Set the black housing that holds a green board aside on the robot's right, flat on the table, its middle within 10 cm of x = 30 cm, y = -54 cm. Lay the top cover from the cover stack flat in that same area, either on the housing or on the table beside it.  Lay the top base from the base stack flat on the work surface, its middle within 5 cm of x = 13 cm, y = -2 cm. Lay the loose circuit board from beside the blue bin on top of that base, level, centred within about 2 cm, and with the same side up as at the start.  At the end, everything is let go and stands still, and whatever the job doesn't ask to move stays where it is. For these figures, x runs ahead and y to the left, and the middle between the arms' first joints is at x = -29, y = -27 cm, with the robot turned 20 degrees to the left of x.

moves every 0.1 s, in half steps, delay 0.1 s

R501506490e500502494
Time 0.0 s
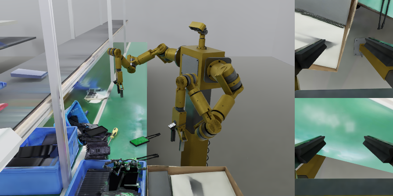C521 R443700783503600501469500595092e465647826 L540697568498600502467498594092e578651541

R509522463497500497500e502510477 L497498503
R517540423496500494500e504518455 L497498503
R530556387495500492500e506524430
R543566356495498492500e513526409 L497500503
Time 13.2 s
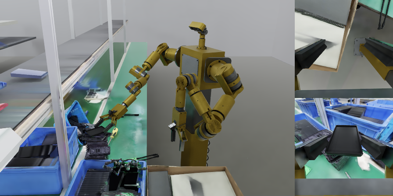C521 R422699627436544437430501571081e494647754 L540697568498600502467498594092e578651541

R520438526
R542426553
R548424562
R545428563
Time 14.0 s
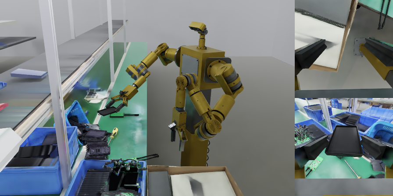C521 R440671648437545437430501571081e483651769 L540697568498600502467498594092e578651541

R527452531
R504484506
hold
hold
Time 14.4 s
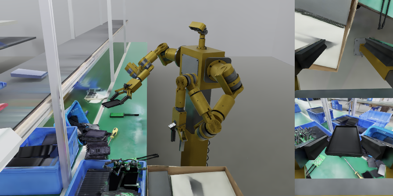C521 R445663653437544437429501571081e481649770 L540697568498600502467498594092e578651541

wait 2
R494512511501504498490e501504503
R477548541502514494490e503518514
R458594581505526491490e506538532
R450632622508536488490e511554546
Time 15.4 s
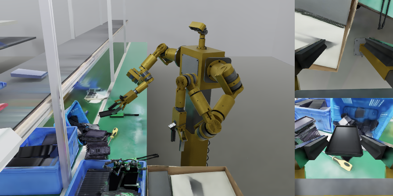C521 R430700696421554471468503595081e485665785 L540697568498600502467498594092e578651541

R505628742506552502490e538560596
R520602735505548508490e540552595
R530574717505542510490e540540589
R537552687502534511490e539530580
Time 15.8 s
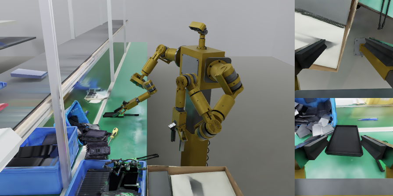C521 R430723746414551505507502600081e492676804 L540697568498600502467498594092e578651541

R534532655502526511490e533522567
R529520615503518510490e525514549
R519512566502510505490e515508529
R509504522e507504511
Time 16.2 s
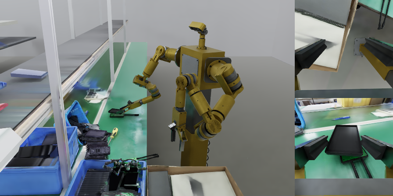C521 R436729775413544521525503597081e498681817 L540697568498600502467498594092e578651541

R503502503
hold
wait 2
R499512502
R499524502
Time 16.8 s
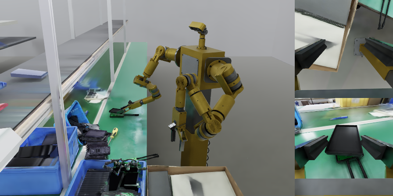C521 R437730776413543522526502597081e499681818 L540697568498600502467498594092e578651541

R501528503
R501518503
R501510503
R500510500
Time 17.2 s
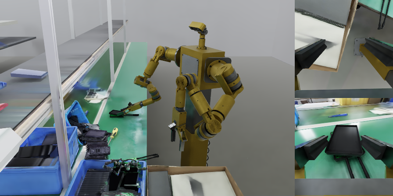C521 R437734777413543523526502597081e500682819 L540697568498600502467498594092e578651541

R500508500500502500514
R502502501500502500511
R503500499500500500509
hold
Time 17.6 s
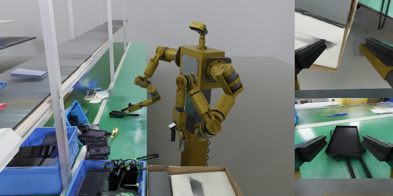C521 R437735777413543523526502596089e501682818 L540697568498600502467498594092e578651541

hold
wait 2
R500476500
R500450500
R507422498e461478490
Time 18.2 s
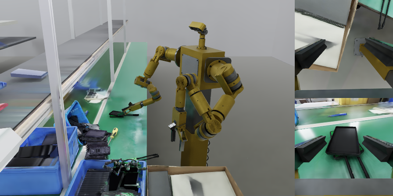C521 R438732777413544523527501596090e500682818 L540697568498600502467498594092e578651541

R516404497e456474480
R505440491
R498486493
hold
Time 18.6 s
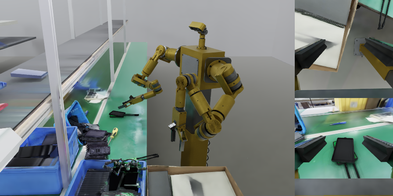C521 R440718777413543523527502596090e494678815 L540697568498600502467498594092e578651541

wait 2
L489502507502500501500e497502503
L460508524507500505500e488504510
L420514546511498510500e475508521
L383520560514496514500e464512534
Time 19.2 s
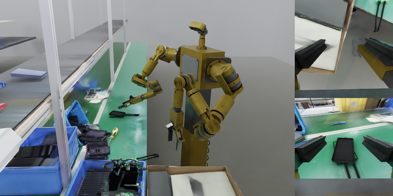C521 R440718777413543523527502596090e494678815 L533698571495600505466493594092e576652543

L353524566514498520500e454514545
L330528564508500524500e451514553
L319530554503502527500e446510561
L313530541496504528500e447510566
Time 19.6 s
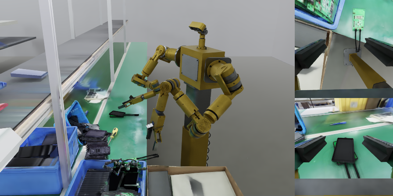C521 R440718777413543523527502596090e494678815 L499704583478597513467480592092e567654552

L317528530487506529500e447506570
L329522521479510529500e451504572
L347514517475514527500e459502568
L371504515474514525500e468502561
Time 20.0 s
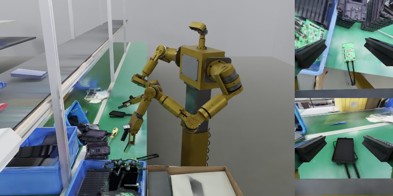C521 R440718777413543523527502596090e494678815 L459709587457590504478485596092e557656566

L397498514475514521500e475502553
L425496513479512516500e482500538
L459498509488508509500e490500522
L486500503e497500509
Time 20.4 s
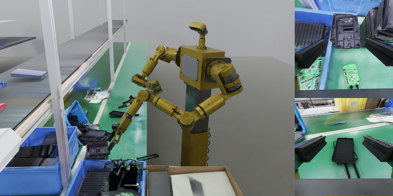C521 R440718777413543523527502596090e494678815 L439708589444583494488499599092e552656575

L499500502
hold
hold
hold
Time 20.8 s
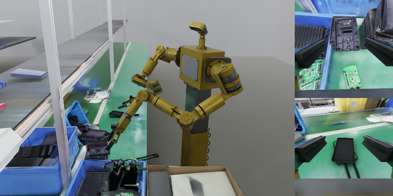C521 R440718777413543523527502596090e494678815 L438708589443582494489500599092e551656576

hold
L495510502500498500500
L489522507
L490526509500496500500
L494524506
L498526506
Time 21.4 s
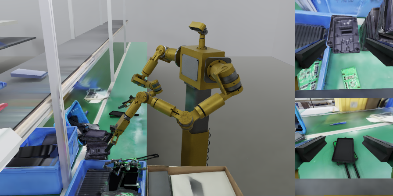C521 R440718777413543523527502596090e494678815 L436711590443582492487500599092e551657578

L499528502
L502520501
L502510501
L500506500
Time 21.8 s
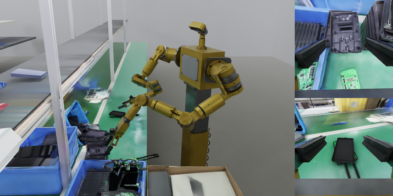C521 R440718777413543523527502596090e494678815 L436716591443582492487500599092e552658579

L500504500500500500471
L500502500500500500471
L502500501500500500481
L502500501500500500485
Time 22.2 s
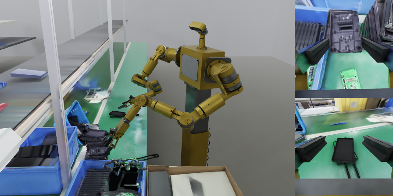C521 R440718777413543523527502596090e494678815 L436716591443582492487500599079e552658579

L500500500500498500485
L500500500500498500485
L502478501
L502458501
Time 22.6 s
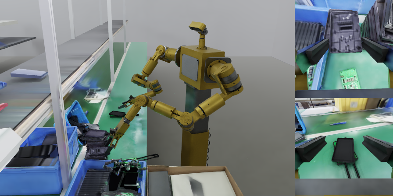C521 R440718777413543523527502596090e494678815 L436716591443582492486500599079e552658579

L531436513
L564424523
L571424528
L571424528
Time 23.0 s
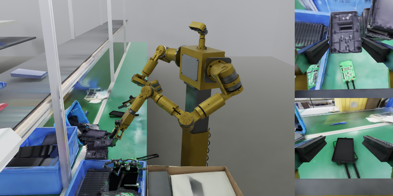C521 R440718777413543523527502596090e494678815 L446703595444582492486500599079e552657578

L571422528
L570422529
L569422531
L569420531
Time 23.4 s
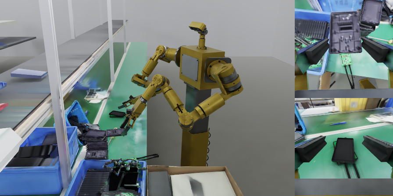C521 R440718777413543523527502596090e494678815 L462687599444582491485501599079e551657577

L536452519
L503482510
hold
hold
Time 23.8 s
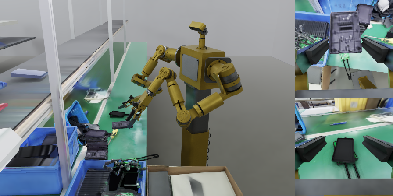C521 R440718777413543523527502596090e494678815 L469679603443582491486501599079e549655580

L499520510501498498490e503508510
L500570536500490494490e512530532
L510630572499482491490e526556563
L525670607499482491490e545576586
L544686631498484495490e562582601
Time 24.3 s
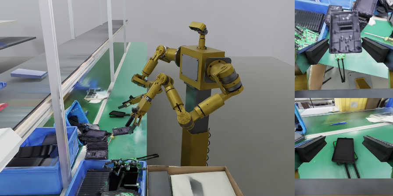C521 R440718777413543523527502596090e494678815 L469697613447583486476501597080e553662589

L562674648496490499490e573576605
L572644649499498504490e576562597
L568604631501500504490e568544577
L548562585501502503490e543524552
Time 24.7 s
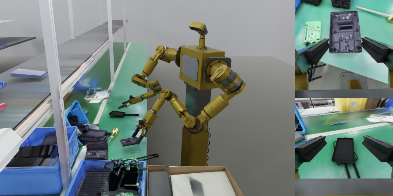C521 R440718777413543523527502596090e494678815 L479729641446582481468501595079e566676607

L521522537e519510519
L506504506
hold
hold
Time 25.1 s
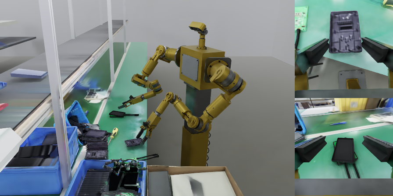C521 R440718777413543523527502596090e494678815 L484734649445582482470500595079e571679613

hold
L501512498
L501524498
L503528499
L503518499e491494490
L501512498e485492488
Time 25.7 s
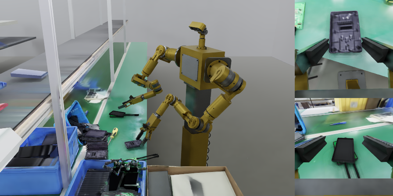C521 R440718777413543523527502596090e494678815 L484738650445582483469499595079e572679612

L494508494
L499506497498500499514
L501502498498500499512
L500498500500500500510
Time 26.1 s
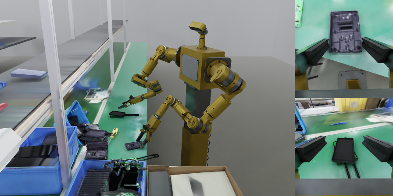C521 R440718777413543523527502596090e494678815 L484740649445582482469500595084e571679611

hold
hold
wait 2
L500474500
L498450499
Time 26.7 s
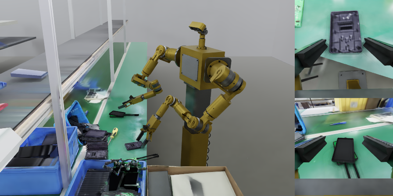C521 R440718777413543523527502596090e494678815 L484739648445582481469501595090e570679611

L496422492502500501491
L497404480502500501491
L495440490502500501494e470478489
L496482501e482488491
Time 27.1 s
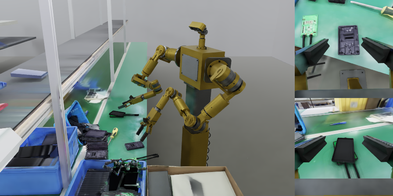C521 R440718777413543523527502596090e494678815 L484724646446582482469500595081e566676611

L495496496
hold
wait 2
L493504489498500499500e497498497
L479512457494496494500e488492492
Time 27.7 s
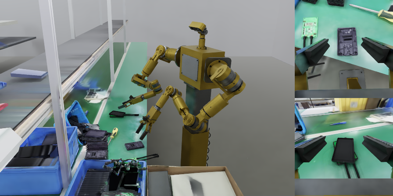C521 R440718777413543523527502596090e494678815 L483723646446582482469500595080e563674609

L465520415491494484500e476484483
L456526384492492476500e468476476
L460530369496490471500e462468469
L468530371503490467500e459464466
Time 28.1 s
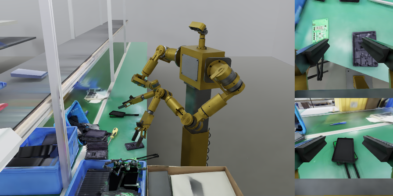C521 R440718777413543523527502596090e494678815 L477729627459588475467511594080e559671606

L480530384511490468500e459460466
L493528408519492471500e463462466
L500524436525496473500e468462471
L503516461525498479500e472466477
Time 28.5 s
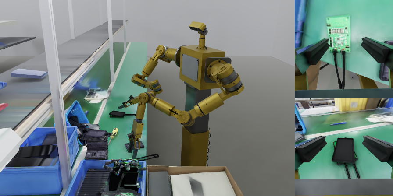C521 R440718777413543523527502596090e494678815 L475737606483597484467510594080e552664599

L502508482522498487500e480474480
L500504494513498492500e488484487
L498498495e495492496
L499496497
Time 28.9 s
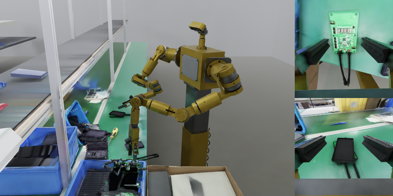C521 R440718777413543523527502596090e494678815 L476739602493600497467501594080e548659596

hold
hold
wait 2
L498512499503500499500
L496526499504498495500
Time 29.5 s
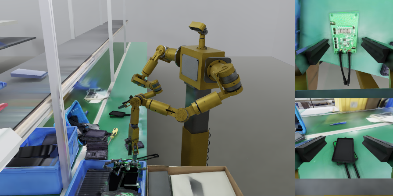C521 R440718777413543523527502596090e494678815 L475739602493600497467500594080e547658596

L497524497502496494500
L496508499
L500502500
L500504500
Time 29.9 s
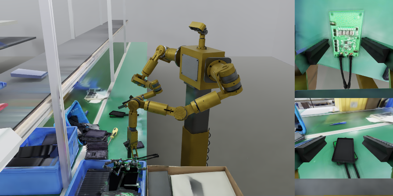C521 R440718777413543523527502596090e494678815 L475743601495600498465500594080e546656596

L500504500
L500504500
hold
L500502500500502500494
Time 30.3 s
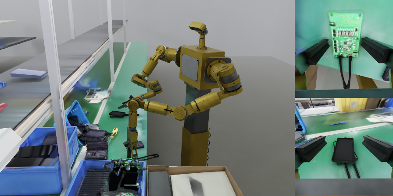C521 R440718777413543523527502596090e494678815 L474743601495600498465500594082e546656596

L500500500500502500493
L500498500500500500490
L499496502500500500493
L501496503500500500492
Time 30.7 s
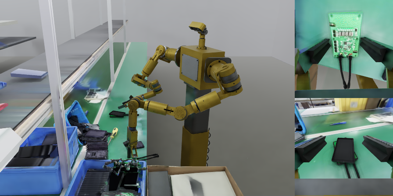C521 R440718777413543523527502596090e494678815 L474743601495600498465500594076e546656596

L502496501500500500494
L503498499500500500483
L502500501500500500485
L500500500500500500486
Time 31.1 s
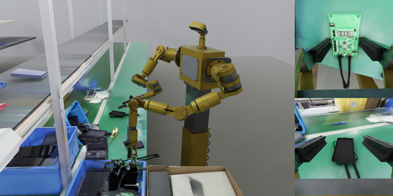C521 R440718777413543523527502596090e494678815 L474742602495600498466500594071e546656596

L500500500500500500486
hold
L499478502
L501452503
L504434536e491486501
L508428567e489484517
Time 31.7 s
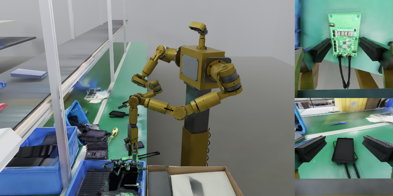C521 R440718777413543523527502596090e494678815 L476736603496600498465500594071e545655597

L509426575
L509424582
L503456550
L496488516
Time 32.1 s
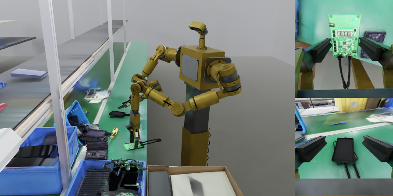C521 R440718777413543523527502596090e494678815 L478721618495600498465500594071e543651602

L499502502
L500504500
L500500500
L500500500
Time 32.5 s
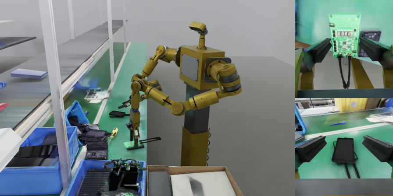C521 R440718777413543523527502596090e494678815 L478721619495600499465500594071e542651603

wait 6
L497516539500502500490e497494520
L495546621501508498490e494480564
L499564670500508500490e495468596
L504548631e500474583
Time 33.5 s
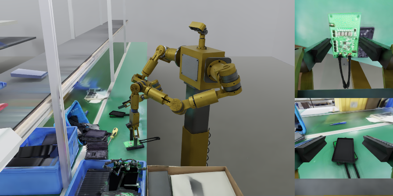C521 R440718777413543523527502596090e494678815 L477728635495600499467499594071e542649610

L504518554e500486540
L500502511
hold
hold
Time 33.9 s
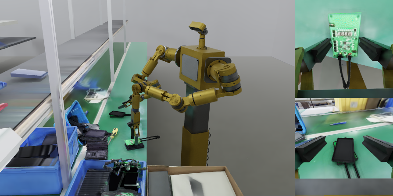C521 R440718777413543523527502596090e494678815 L477732647495600499469500595071e542646619

hold
L501510498
L501518498
L503522499
L502524501
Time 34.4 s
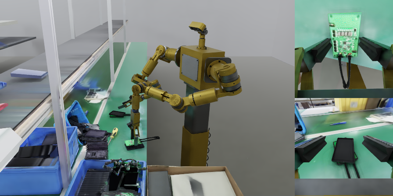C521 R440718777413543523527502596090e494678815 L477734647495600499469499595071e542646619

L502520501
L503512499e495492492
L502506501498502499514e495490492
L495502490497502501511
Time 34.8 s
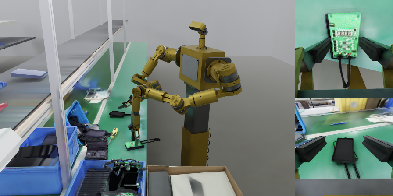C521 R440718777413543523527502596090e494678815 L478738648495600499469499595071e543647618

L499500497500500500509
hold
hold
hold
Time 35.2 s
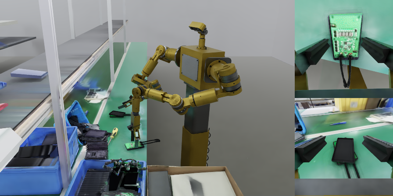C521 R440718777413543523527502596090e494678815 L478738646495600498469500595081e542646618

hold
L500474500
L500450500
L502420501
L508400501
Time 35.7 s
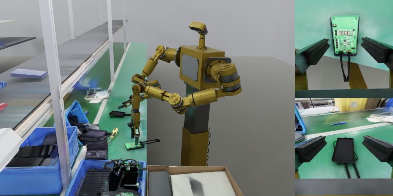C521 R440718777413543523527502596090e494678815 L478731647496600498470501595081e541645617

L500440500
L494484500e494488487
Le497494490
L498498495
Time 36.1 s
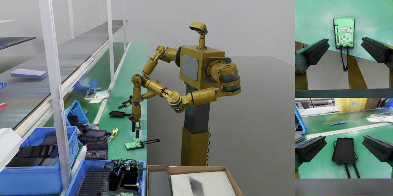C521 R440718777413543523527502596090e494678815 L479721647496600499470500595081e539641614

hold
hold
hold
hold
